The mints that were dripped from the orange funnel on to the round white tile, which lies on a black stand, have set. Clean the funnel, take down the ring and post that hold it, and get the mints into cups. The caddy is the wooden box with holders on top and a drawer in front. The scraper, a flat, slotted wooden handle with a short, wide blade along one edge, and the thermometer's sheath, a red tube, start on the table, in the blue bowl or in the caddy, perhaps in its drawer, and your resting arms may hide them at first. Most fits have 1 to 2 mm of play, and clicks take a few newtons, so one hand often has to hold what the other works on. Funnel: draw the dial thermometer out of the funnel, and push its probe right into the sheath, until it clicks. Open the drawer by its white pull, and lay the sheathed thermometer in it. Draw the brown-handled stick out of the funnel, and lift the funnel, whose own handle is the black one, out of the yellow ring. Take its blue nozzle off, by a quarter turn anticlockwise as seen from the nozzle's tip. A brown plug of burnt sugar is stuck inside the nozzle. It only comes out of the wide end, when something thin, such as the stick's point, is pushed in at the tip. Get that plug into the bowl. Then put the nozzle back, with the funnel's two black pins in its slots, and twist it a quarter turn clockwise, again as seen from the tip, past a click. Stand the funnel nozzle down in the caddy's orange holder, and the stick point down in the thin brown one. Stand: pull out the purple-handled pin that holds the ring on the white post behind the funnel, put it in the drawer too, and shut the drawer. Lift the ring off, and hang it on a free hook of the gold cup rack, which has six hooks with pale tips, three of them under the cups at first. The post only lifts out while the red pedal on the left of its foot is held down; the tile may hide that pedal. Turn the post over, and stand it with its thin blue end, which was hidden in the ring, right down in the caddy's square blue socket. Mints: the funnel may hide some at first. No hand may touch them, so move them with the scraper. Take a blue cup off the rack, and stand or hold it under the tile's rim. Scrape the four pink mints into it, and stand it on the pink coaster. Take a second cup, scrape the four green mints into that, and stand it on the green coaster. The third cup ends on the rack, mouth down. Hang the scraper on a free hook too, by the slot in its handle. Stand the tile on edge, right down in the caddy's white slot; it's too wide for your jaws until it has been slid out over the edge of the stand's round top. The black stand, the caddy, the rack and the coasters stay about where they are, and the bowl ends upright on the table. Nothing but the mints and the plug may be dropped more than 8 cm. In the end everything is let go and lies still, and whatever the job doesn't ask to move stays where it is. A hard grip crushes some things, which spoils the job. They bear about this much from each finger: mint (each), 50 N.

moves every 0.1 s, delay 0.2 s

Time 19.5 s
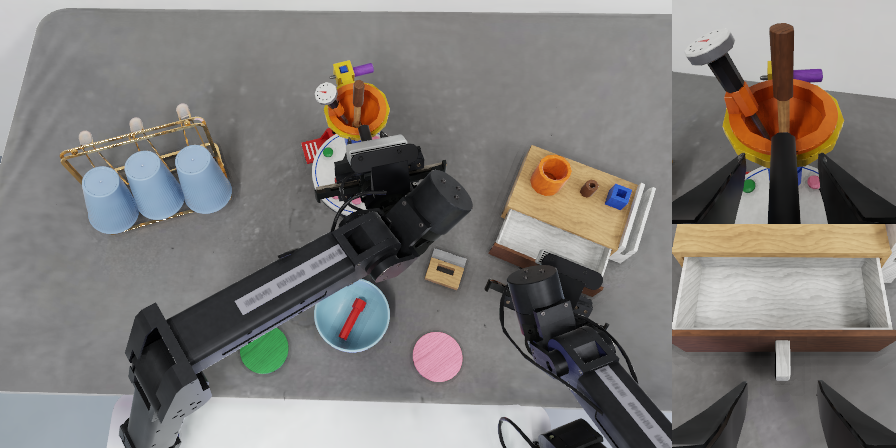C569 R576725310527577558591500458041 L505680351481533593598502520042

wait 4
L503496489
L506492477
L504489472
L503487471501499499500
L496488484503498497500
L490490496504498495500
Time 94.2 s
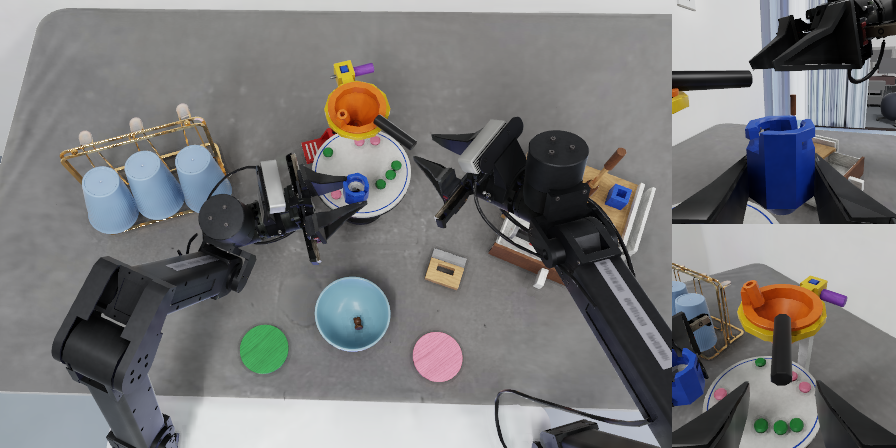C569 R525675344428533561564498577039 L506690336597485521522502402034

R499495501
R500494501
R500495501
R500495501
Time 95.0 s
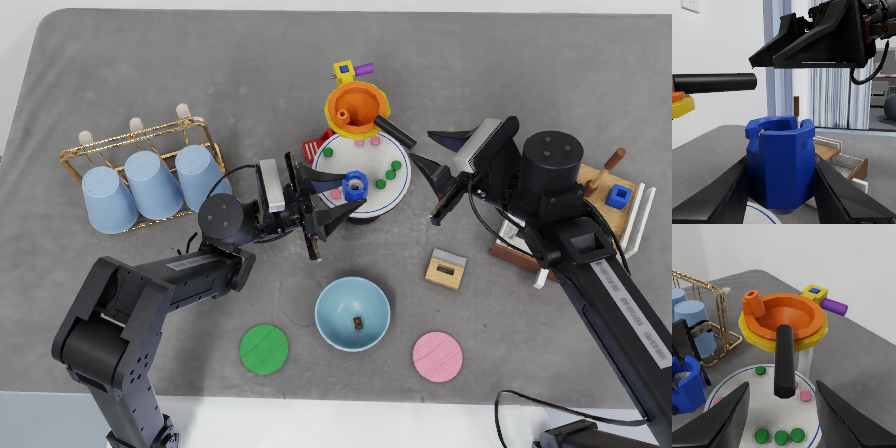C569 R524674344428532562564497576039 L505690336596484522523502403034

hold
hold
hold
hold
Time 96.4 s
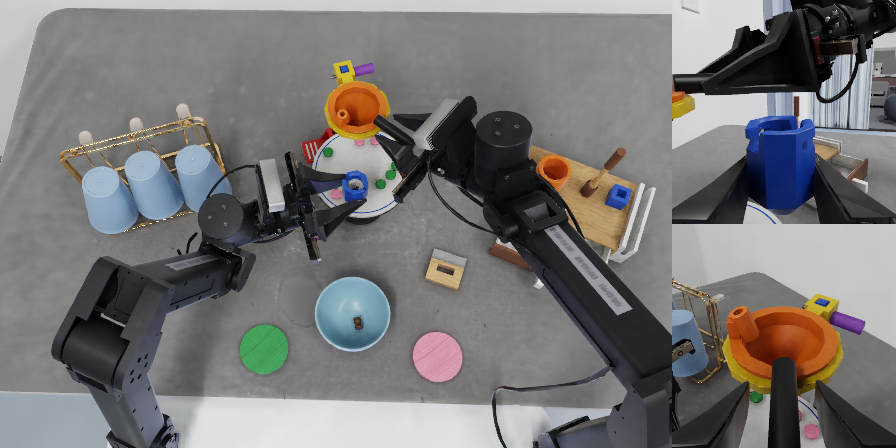C569 R513678354428531562564498576039 L505690336596484522523502403034

R499501501500500500476
R499502501499500500486
R499502501499500500486
R499502500499500500486
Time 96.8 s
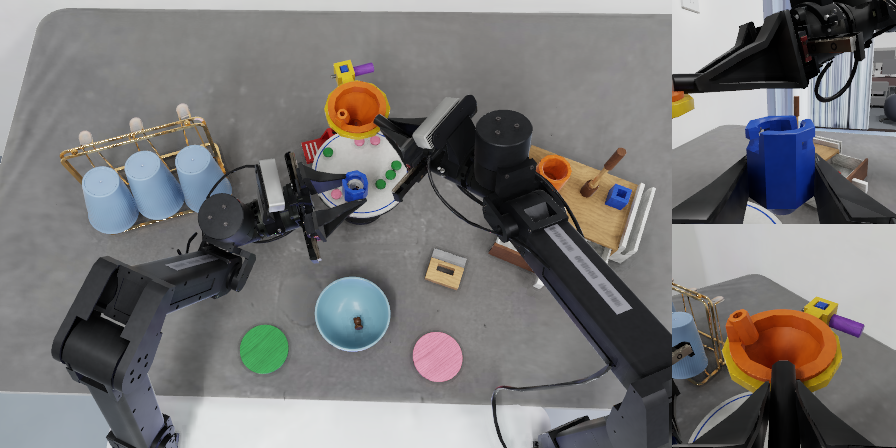C569 R513678354428530562564498576014 L505690336596484522523502403034

R500494499
R500486499
R500474500
R500466499
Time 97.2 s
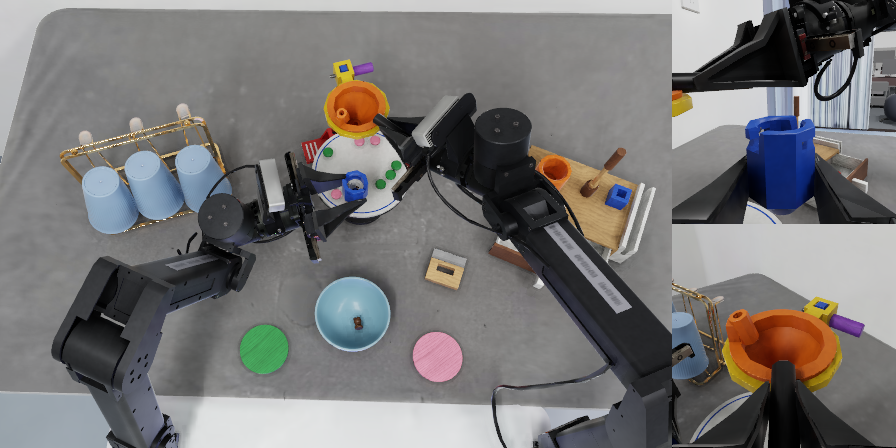C569 R513677354428532562565499576015 L505690336596484522523502403034

R500461498
R501460498
R501464498
R501474498
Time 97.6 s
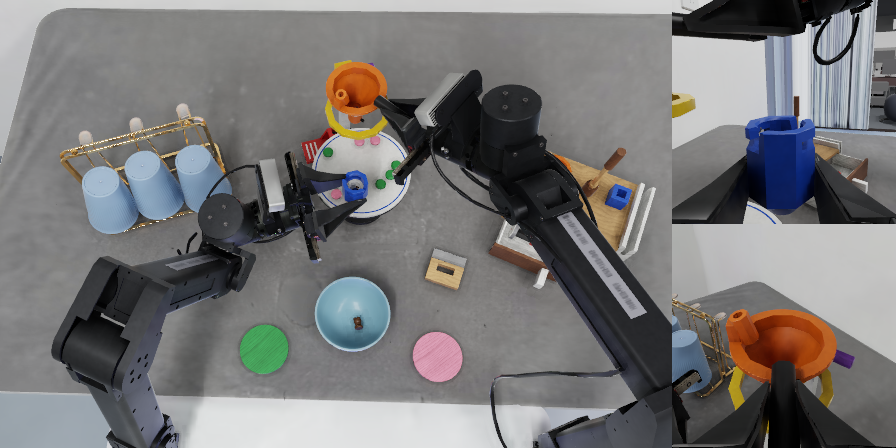C569 R512665355428531562565499576015 L505690336596484522523502403034

R500489498
R500495498
R500497499
R500496499
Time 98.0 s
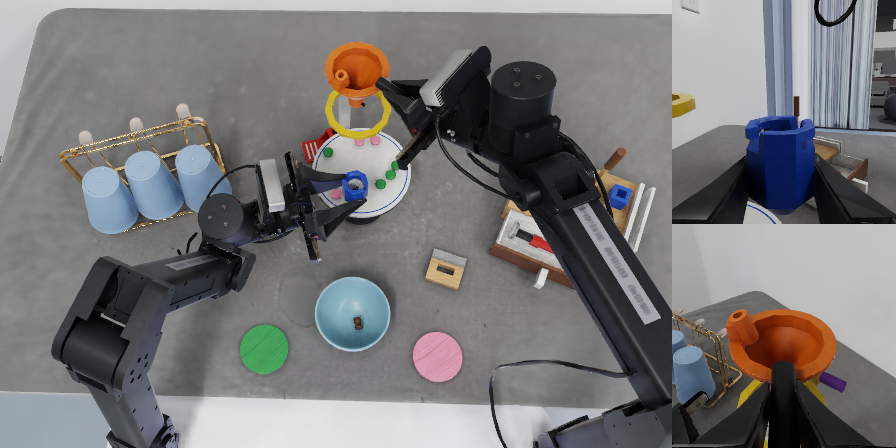C569 R513657355428532562565499576015 L505690336596484522523502403034

R499496500
R500496500
R500496499
R499497499
R500497500
R500497500
R500498500
hold
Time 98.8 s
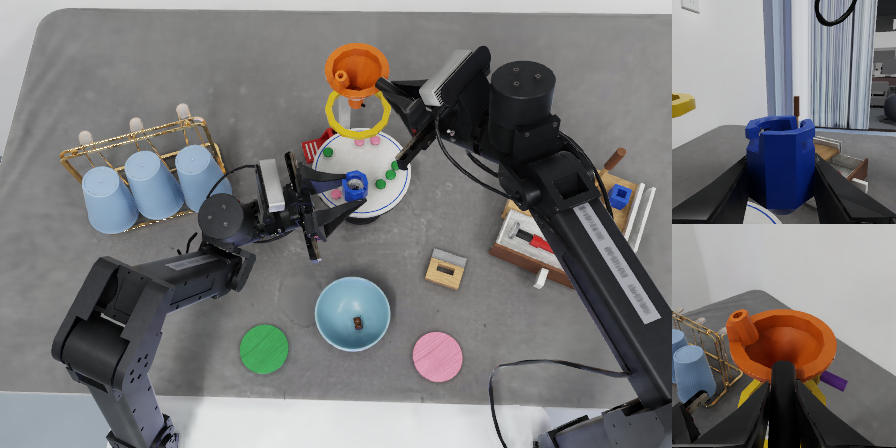C569 R513656355428532562565499576015 L505690336596484522523502403034

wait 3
R500499489500498499490
R500499479500496499490 L500499500
R499500469499494499490
R499503466498493499490
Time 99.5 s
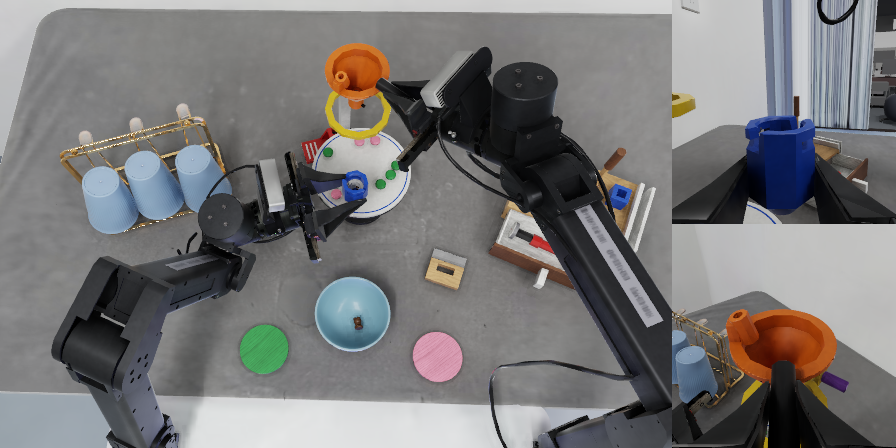C569 R513655353427531561564499577015 L505690336596484522523502403034

R499505471498494499490
R499505476498495499490
R500505478498496498490
R500505478498496498490
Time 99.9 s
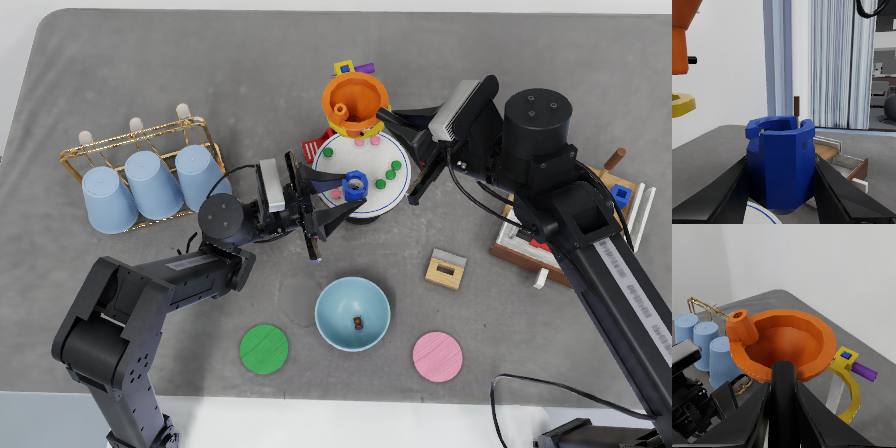C569 R512655341423531555558499582015 L505690336596484522523502403034

R500504480499496499490
R500504484499496499490
R500504490498498499490
R500504491498498499490
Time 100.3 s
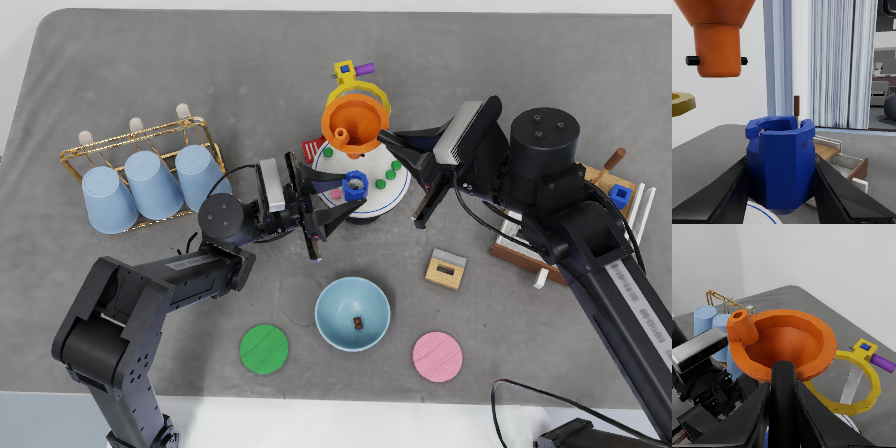C569 R513655334421532552554499584015 L505690336596484522523502403034

R500505490
R500504489499498499490
R499504490
R500504490499498499490
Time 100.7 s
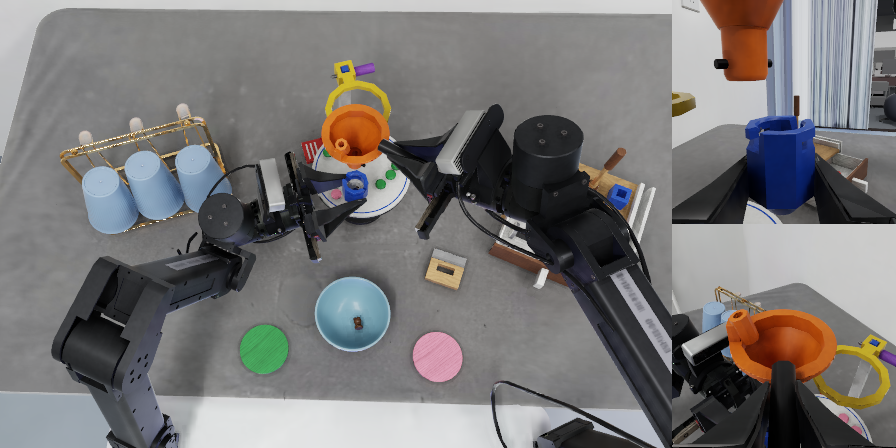C569 R513655331420533550553499585015 L505690336596484522523502403034

R500504491
R500503494
R499503497
R500504498
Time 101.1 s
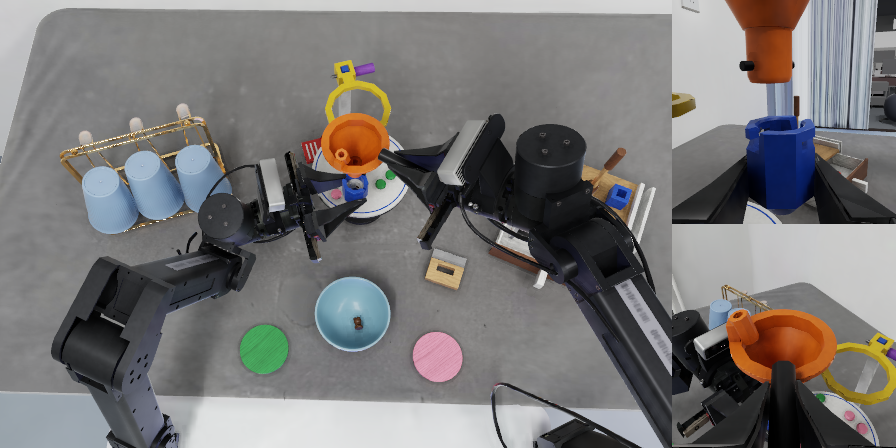C569 R513655328419533549551499586015 L505690336596484522523502403034

R500504498
R500504498
R500503498
R500502498
hold
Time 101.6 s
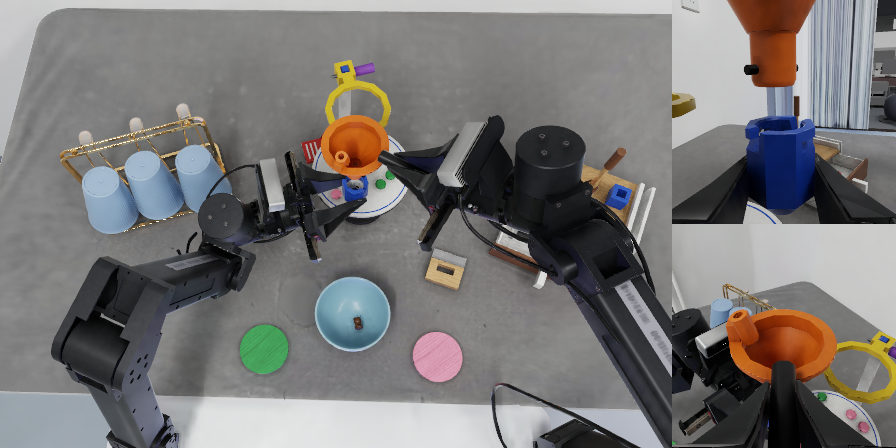C569 R513656328419533548551499586015 L505690336596484522523502403034

hold
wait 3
L500494500
L500488501
L500487501
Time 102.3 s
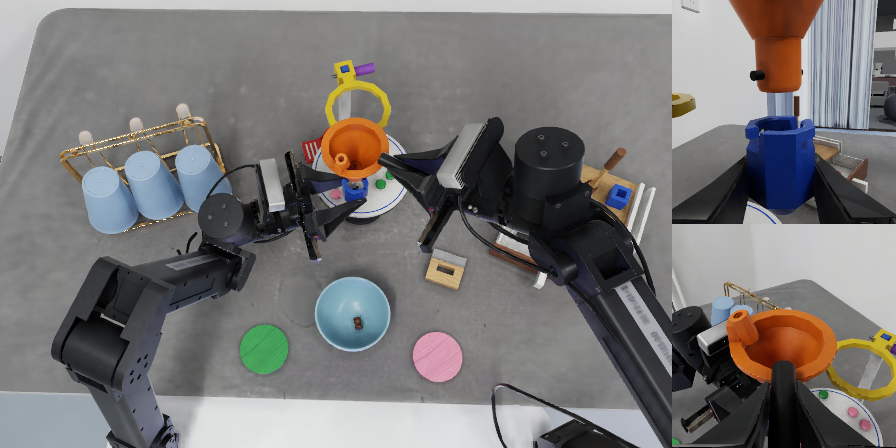C569 R513656328419534548551499586015 L505690336596484522523502403034

L500490501
L500492500
L500491500
L500490500
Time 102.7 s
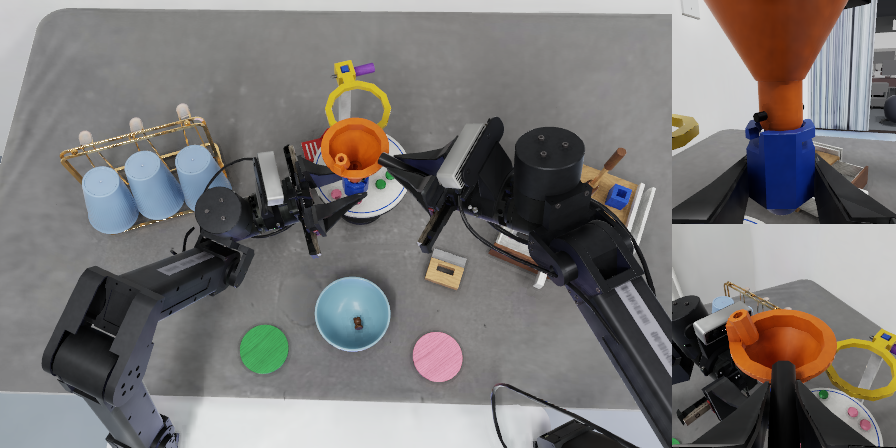C569 R513656328419534548551499586015 L505685337596484522523502403034

L500490500
L500495500
hold
hold
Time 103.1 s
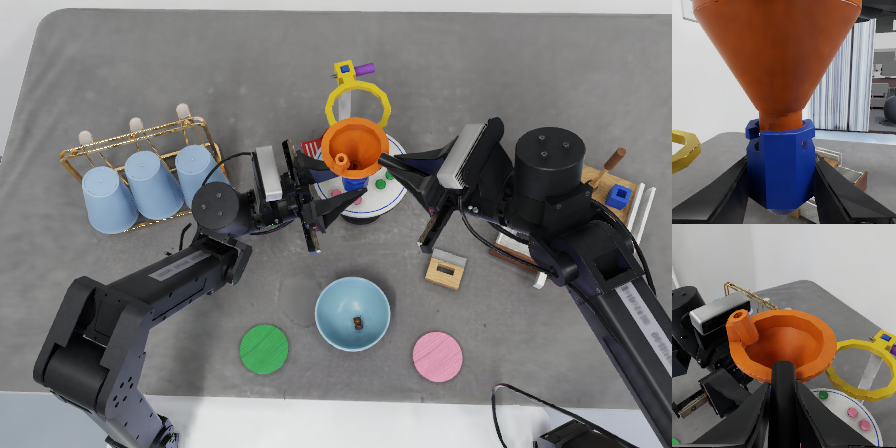C569 R513656327419534548551499586015 L505681336596484522523502403034

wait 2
R499500499500503500490 L500499501500496499490
R498501497499508500490 L500499501500491499490
R498501497499515500490 L499499502500484499490
R497501496499519501490 L498500503500480499490
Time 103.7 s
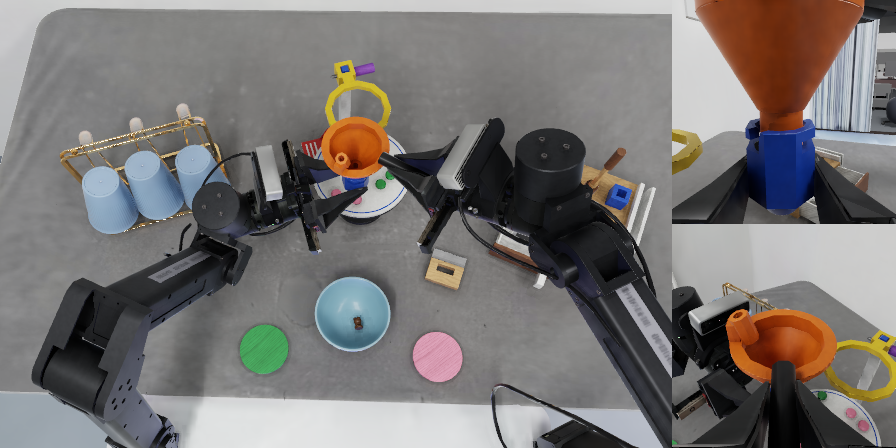C569 R513656327420534550553498585015 L505681337596484525525501403034

R497502497499521501490 L497500505500478499490
R497502497498521501490 L497500505501477499490
R496501497498521501490 L497501504501477500490
R496501497499521501490 L496500503500478500490
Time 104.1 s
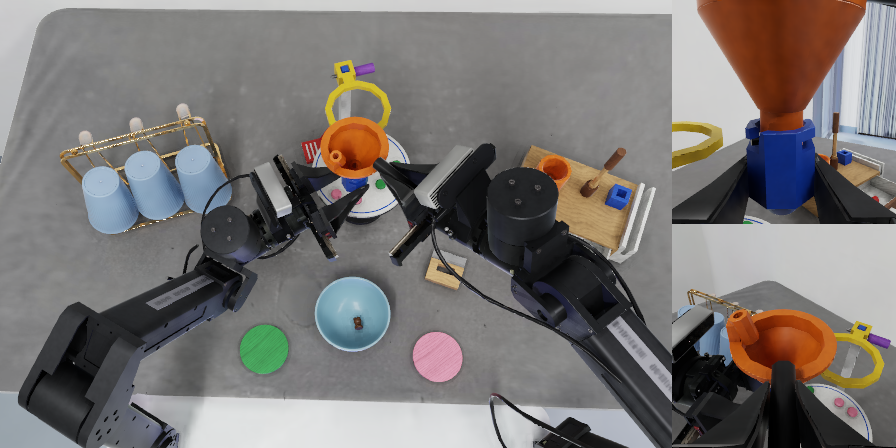C569 R511656325433533567570498571015 L505681338587484547548500412034

R496501497499521502490 L496501503500478500490
R496501498499520502490 L496501503500479500490
R498501500499513501490 L496500502501486500490
R498500500499512501490 L497500502501487500490
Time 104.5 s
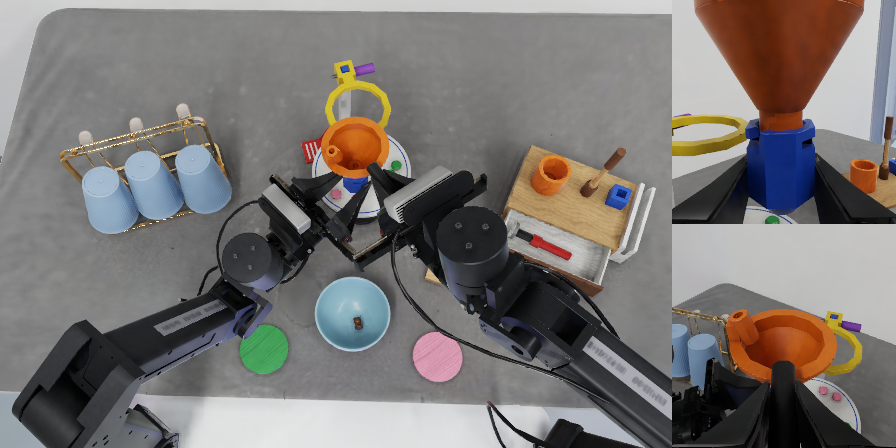C569 R508656324452533581586498551015 L504681338570484569570501429034

R496500499499514501490 L499500500501486499490
R497500499500514501490 L497500501500486499490
R499500500500513501490 L498500501500488500490
R499500500500513501490 L500500501500489500490
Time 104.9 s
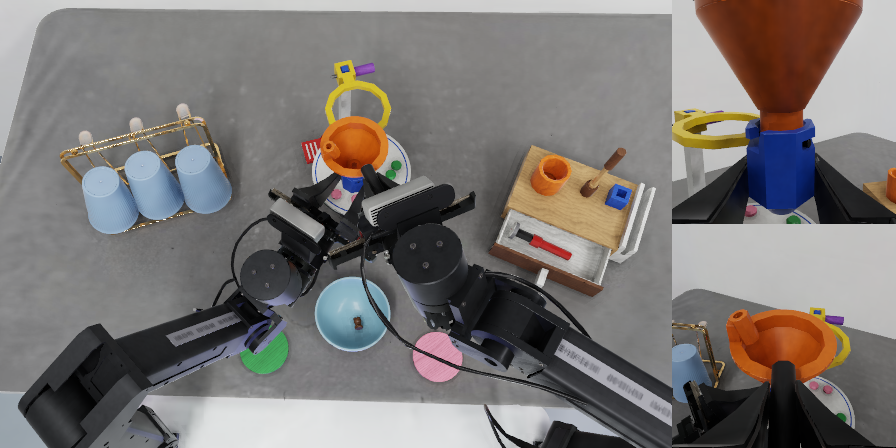C569 R506656323465533588593499537015 L503681339556484582583501444034

R501501500500509500490 L500501501501493500490
R502501500500505500490 L500501501501497500490
R502499501
R502499502
